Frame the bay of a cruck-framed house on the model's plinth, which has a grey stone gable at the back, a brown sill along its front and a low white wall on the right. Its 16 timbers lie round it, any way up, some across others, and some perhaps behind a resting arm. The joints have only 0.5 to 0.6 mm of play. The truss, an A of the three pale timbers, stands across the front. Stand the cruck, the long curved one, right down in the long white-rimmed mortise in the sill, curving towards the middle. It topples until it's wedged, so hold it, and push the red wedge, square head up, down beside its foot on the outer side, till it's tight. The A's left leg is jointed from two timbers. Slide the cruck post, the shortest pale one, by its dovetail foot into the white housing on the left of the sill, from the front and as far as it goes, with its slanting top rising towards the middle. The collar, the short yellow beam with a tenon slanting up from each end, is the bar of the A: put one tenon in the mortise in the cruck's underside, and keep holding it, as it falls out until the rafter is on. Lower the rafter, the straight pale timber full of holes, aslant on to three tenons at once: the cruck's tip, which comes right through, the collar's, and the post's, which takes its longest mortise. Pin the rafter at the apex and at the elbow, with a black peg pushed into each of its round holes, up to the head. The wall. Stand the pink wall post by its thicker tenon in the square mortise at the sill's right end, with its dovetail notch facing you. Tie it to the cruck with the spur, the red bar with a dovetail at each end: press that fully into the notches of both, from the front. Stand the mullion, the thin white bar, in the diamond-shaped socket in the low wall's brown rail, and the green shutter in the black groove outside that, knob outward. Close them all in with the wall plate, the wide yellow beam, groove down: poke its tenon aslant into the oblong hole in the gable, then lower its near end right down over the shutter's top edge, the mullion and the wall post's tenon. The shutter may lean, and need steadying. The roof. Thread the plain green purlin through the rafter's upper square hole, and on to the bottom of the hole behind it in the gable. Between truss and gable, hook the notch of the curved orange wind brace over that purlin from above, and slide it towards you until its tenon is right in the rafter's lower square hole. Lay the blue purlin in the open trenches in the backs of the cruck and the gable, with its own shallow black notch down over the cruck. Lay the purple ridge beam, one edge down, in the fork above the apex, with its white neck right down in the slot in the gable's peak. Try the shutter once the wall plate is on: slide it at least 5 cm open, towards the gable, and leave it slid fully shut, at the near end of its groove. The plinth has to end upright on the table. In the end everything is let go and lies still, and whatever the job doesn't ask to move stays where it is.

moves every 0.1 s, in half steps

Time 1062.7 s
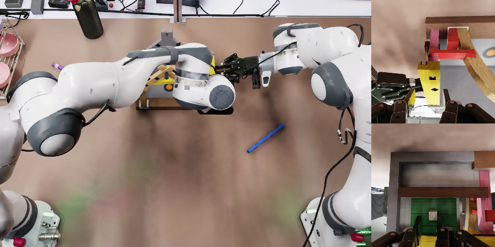C564 R530753440403525500501503400025e604647360 L526738420503574567400503501045e420649333

R495530523
R496530518
R494528517
R495526516
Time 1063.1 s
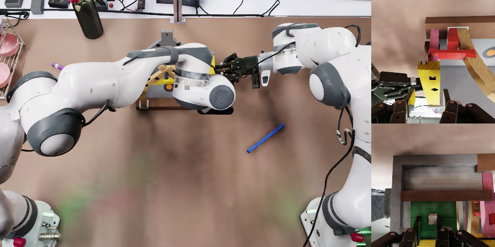C564 R530755442403525500500502400025e604649361 L526738420503574567400503501045e420649333

R495518511
R497508508
hold
R501494498
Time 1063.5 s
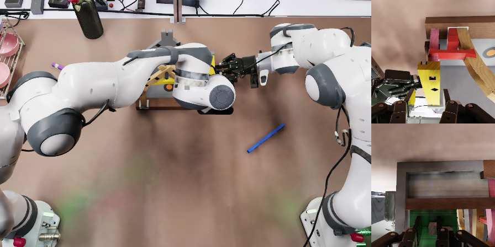C564 R529757444403526500501501400025e603652363 L526738420503574567400503501045e420649333

R501492494
R503494492
R503494492
R501494494
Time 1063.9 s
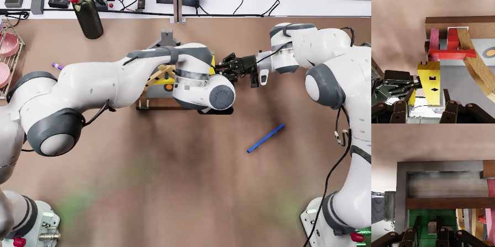C564 R529757443403526499502501400025e603652363 L526738420503574567400503501045e420649333

R501494494
R501494494
R500496496
R500496496
R502496475
R503496454
R502496433
R500494425
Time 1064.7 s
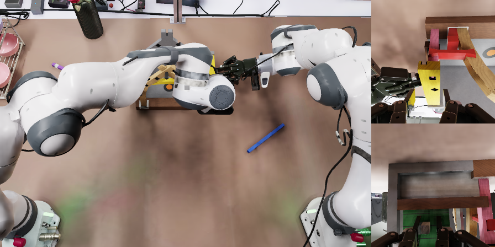C564 R530757439403526498502499400025e603650361 L526738420503574567400503501045e420649333

R497494437
R497494444506502499500
R497496453506502499500
R498498458508502498500
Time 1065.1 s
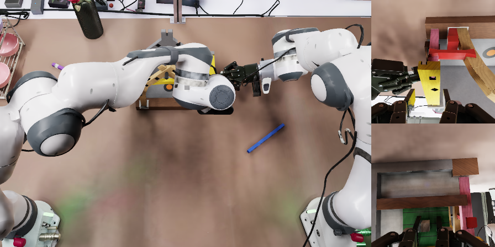C564 R530757431403525497503498400025e604646359 L526738420503574567400503501045e420649333

R496500465508502498500
R495500471508504498500
R494500475508504498500
R494500480508504498500
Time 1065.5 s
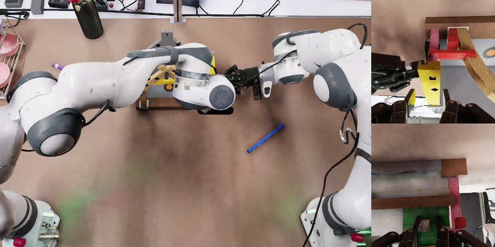C564 R530756427403525496504498400025e604644357 L526738420503574567400503501045e420649333

R496500483508504498500
R495500490508506498500
R494502494508506498500
R494502499508506498500
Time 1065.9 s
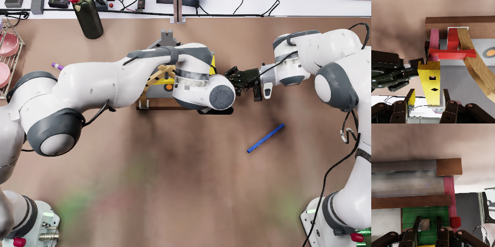C564 R530756425403525496504498400025e604643356 L526738420503574567400503501045e420649333

R493502500508506498500
R493502503508506498500
R493502507508506498500
R493502507507506500500
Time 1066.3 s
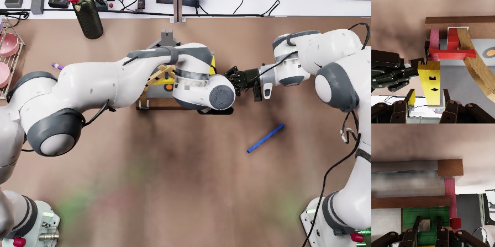C564 R530757425404526497503500400025e604643356 L526738420503574567400503501045e420649333

R495500508504504500500
R496500507
R497500508
R497500508
R497500508
R496500507
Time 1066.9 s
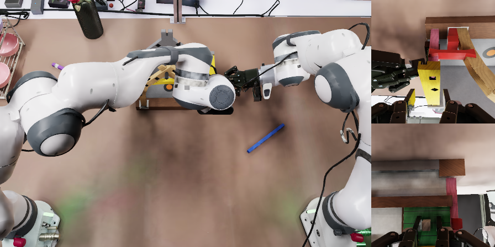C564 R530756426403526498502501400025e604643356 L526738420503574567400503501045e420649333

R497500505
hold
hold
hold
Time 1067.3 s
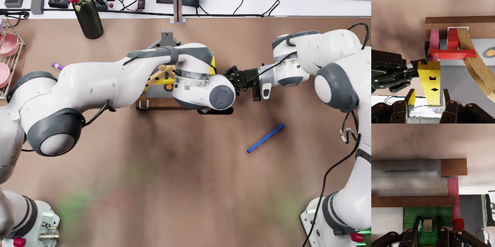C564 R530756426403526499502501400025e604643356 L526738420503574567400503501045e420649333

hold
R522496499 L497488493498488496500
R540490499 L497478486494476491500
R558484501501498498500 L493462484491462487500
R569478499502492497500 L492448486491454485500
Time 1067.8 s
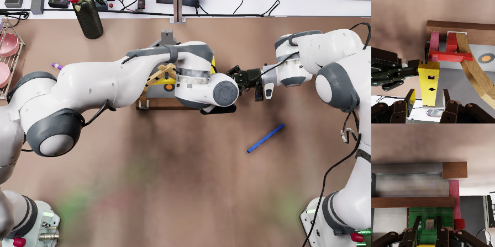C564 R533757427404527500500502400025e605642355 L525735418498577564401506490045e420649333

R566476492507480493500 L486440491490450482500
R561476486510466488500 L483438497491448480500
R554480482512458484500 L472436504491446480500
R549482486516452482500 L463436510493444481500
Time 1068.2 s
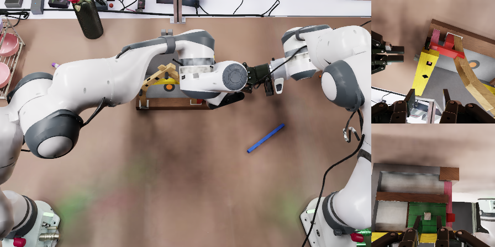C564 R542754426406534491512507401025e607640354 L521726417490581558407513466045e420648332

R548488488517448480500 L454436516493442481500
R548492488518444478500 L447436521494442480500
R548496483517444480500 L436438526494444480514
R547500482517444480500 L426442531494446480514
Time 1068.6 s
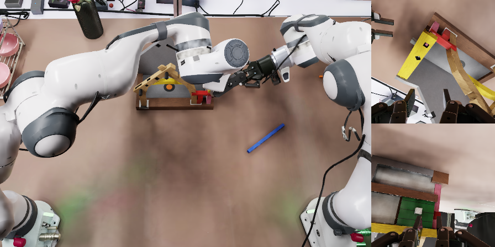C564 R547751424414544474536516408025e608639354 L514717419483585550420518442052e419646332

R537506486512458484500 L440458524497460486514
R538512481512456484500 L436460523497460486500
R541514476513452482500 L431462520497458486500
R547514470516444482507 L419462520497456486500
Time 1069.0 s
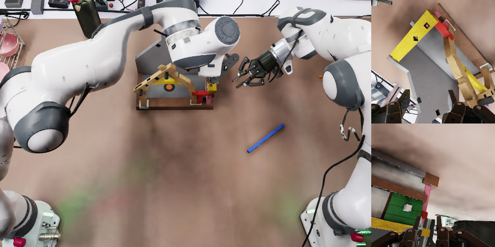C564 R551750421423551462554521419025e608639354 L505711423480588544434521428060e415643333

R549512471517442480507 L410458524497454486500
R549512471517442480507 L402460521496454488500
R550512470517442480500 L397462518497456489500
R544512478511456483500 L419476508500466493500
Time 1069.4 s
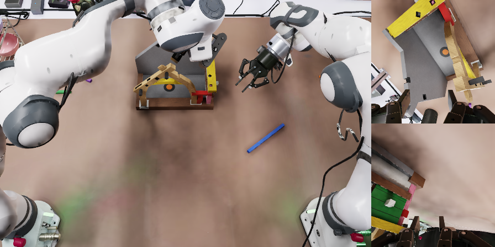C564 R554750417437560451574526437032e606639353 L493705427478590537450523416060e409639334

R544510478510458485500 L418480507500466493500
R547508478510458485500 L412482504498464492500
R547506478510460485500 L414484505498466492500
R547502478509462486500e499498497 L405480509499464490500
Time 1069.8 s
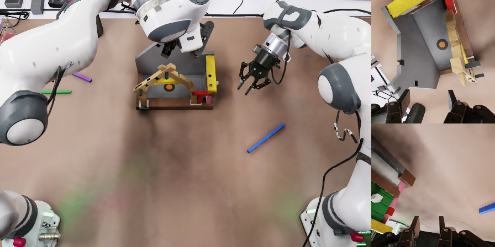C564 R557751414448566445584527453032e604639352 L483702429477592532463523410060e404635333

R546500475509462486500e500494493 L399480507499464490500
R546496475510460488500 L391478507499460490500
R541496481507470488500 L418486503500470493500
R539496480507470488500 L416488502501470491500
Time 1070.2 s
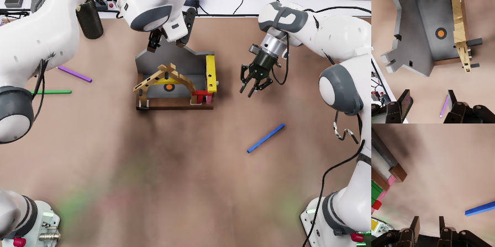C564 R559751411458570442590528468032e604638351 L470698431477593527478522405060e398630332

R541498476507468488500 L415490501501468491500
R544500471509464486500 L404490503499464490500
R541500476506470487500 L419492506501470491500
R540500473507470488500 L416492506502470489500
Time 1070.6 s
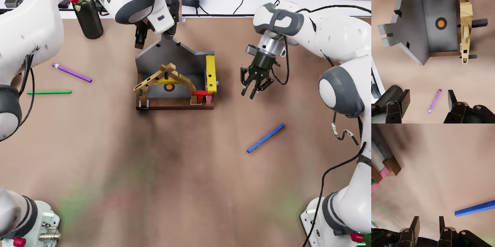C564 R561750408467573440594528482032e603637349 L459697432476595522491520403060e393627330

R543500473507468488500 L412492504502466489500
R547500470510464488500 L405494504503464488500
R543500477509472489500 L422496503504470490500
R541500476509472489500 L420496504504470490500
